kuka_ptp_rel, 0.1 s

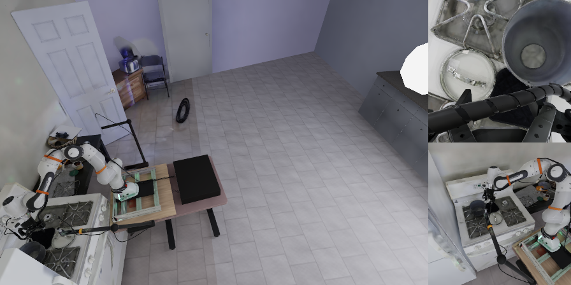R joints -32 33 72 -109 -22 124 -56, 507 370 174, -7 23 -97, 97 23 -1, 81. Camera -526 1364 1767, -19 -69 -70, -96 26 0

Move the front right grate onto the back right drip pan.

PTP_REL {A1 -8.84, A2 -0.28, A3 6.56, A4 -4.72, A5 0.52, A6 1.12, A7 -1.33}
GRIP(84.7)
